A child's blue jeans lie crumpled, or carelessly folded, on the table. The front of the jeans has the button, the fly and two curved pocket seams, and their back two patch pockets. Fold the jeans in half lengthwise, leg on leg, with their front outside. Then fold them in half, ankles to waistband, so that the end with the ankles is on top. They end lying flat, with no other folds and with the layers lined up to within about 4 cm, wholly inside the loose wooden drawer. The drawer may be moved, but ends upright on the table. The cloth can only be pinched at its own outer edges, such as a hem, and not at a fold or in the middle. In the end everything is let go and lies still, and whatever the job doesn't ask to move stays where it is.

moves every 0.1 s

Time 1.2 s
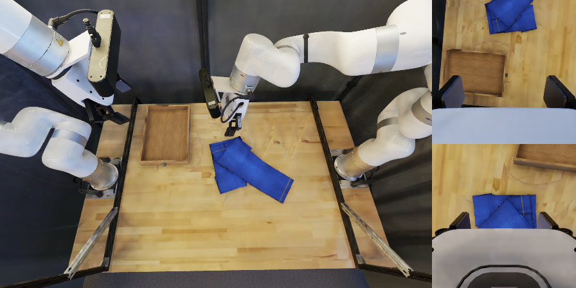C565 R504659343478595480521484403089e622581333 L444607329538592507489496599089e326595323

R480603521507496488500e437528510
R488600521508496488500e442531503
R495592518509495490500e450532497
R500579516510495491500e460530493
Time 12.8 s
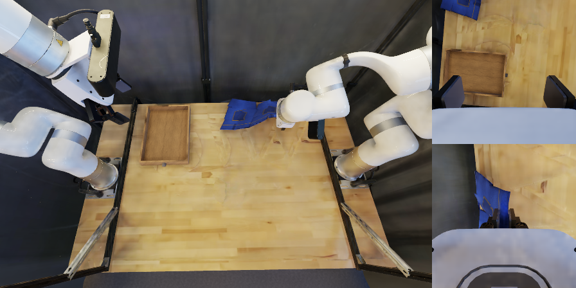C565 R562669363514587547503452588012e653577331 L444607329538592507489496599089e326595323

hold
hold
hold
R496503494499500501490e496500500
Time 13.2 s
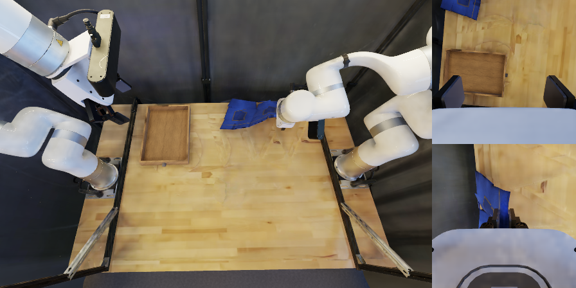C565 R562670363513587547503452588012e652577331 L444607329538592507489496599089e326595323

R485511477497500501490e484499499
R472521454494500501490e467499495
R463531433492500501490e454500488
R461538417492501501490e446504478
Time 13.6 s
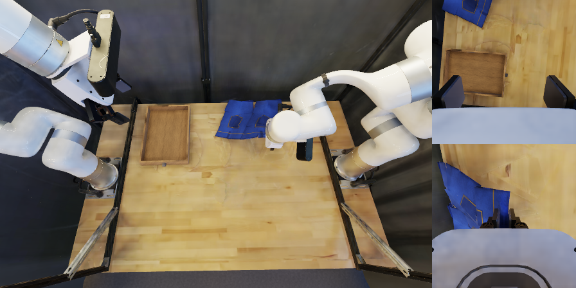C565 R549679341511592537507462592012e639577327 L444607329538592507489496599089e326595323

R464545403493501501490e444510466
R471549392494501501490e447516455
R481552394496502501490e457522443
R489551404498503503490e469527439
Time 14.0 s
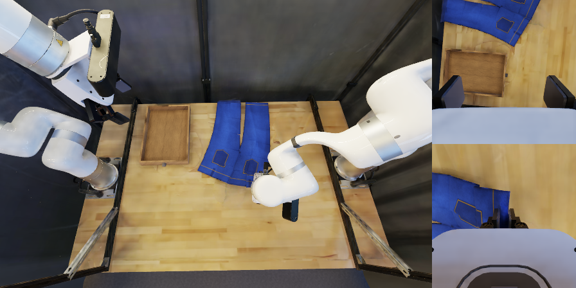C565 R539699295509596527512472595012e620584309 L444607329538592507489496599089e326595323

R497548412499503504490e481529441
R504542425500502503490e491528448
R505533446500500503490e497523460
R503520469e500514476
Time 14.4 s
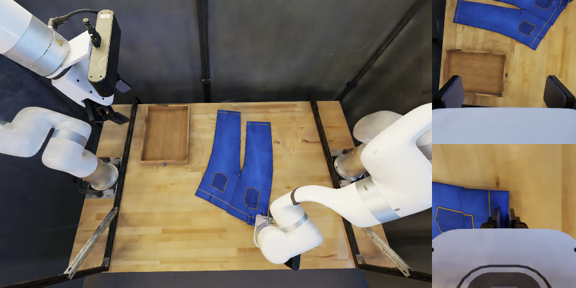C565 R540715266505597525516474595012e616593290 L444607329538592507489496599089e326595323

R501508490e500506491
hold
hold
hold
hold
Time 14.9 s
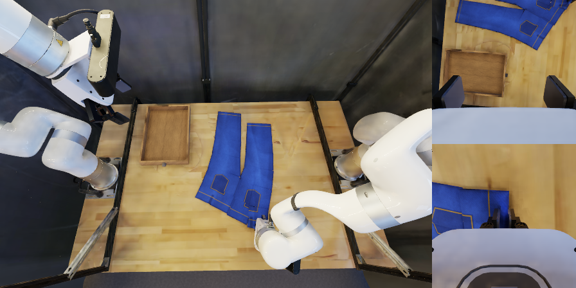C565 R540716264505597525516474595012e616594288 L444607329538592507489496599089e326595323

R499500501500501500529
R500500501500501500529
R500500500500500500524
R500500500500500500507
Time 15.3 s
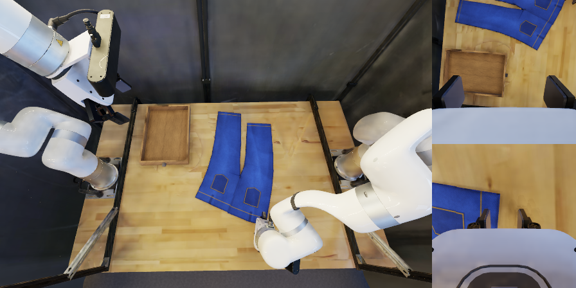C565 R540716264505597525516474595039e616594288 L444607329538592507489496599089e326595323

hold
hold
hold
R500489497
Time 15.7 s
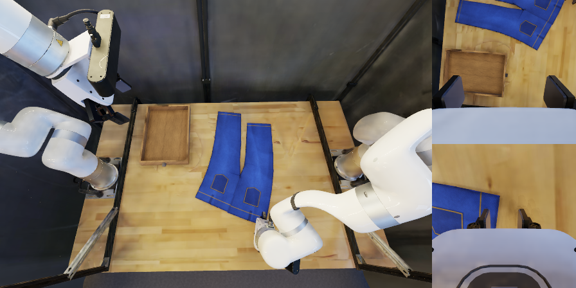C565 R540716264505597525516474595039e616594288 L444607329538592507489496599089e326595323

R499478494
R499471494499501502500
R502472498499503502500
R512471511498508502500
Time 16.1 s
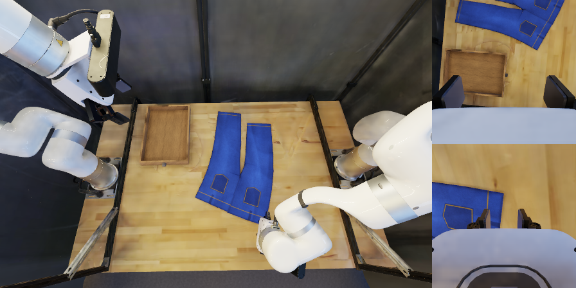C565 R541705264505597525521475594039e621589294 L444607329538592507489496599089e326595323

R520469522498512504500
R526467531497515504500
R529467533496516504500
R530467534496517504500
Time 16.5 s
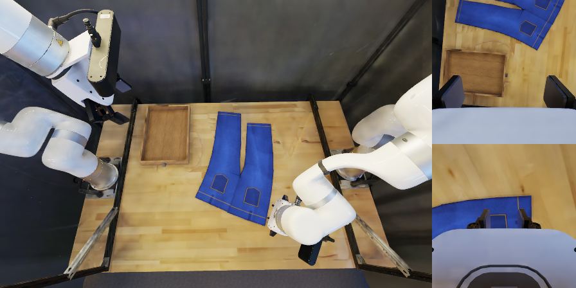C565 R552691277503598521544479587039e631580312 L444607329538592507489496599089e326595323

R531468533496516503500
R530467532495516503500
R530467532495517504500
R530467532495516504500
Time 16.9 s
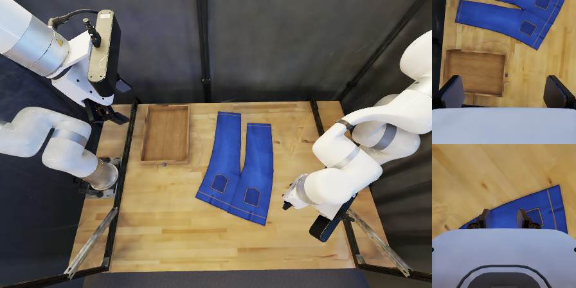C565 R564678292503599517567485573039e644578340 L444607329538592507489496599089e326595323

R531467530495516503500
R529466530495516503500
R528466531496516504500
R528466531496516504500
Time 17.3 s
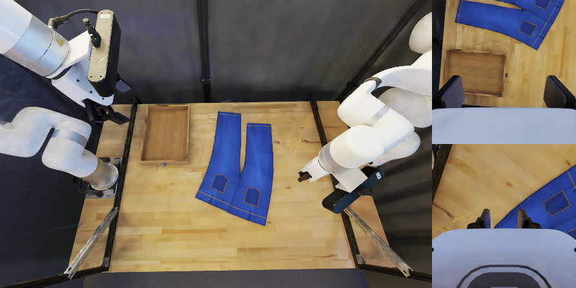C565 R577665306503599511584491554039e660585359 L444607329538592507489496599089e326595323

R528466531496516504500
R515480517497509503500
R503493503
hold
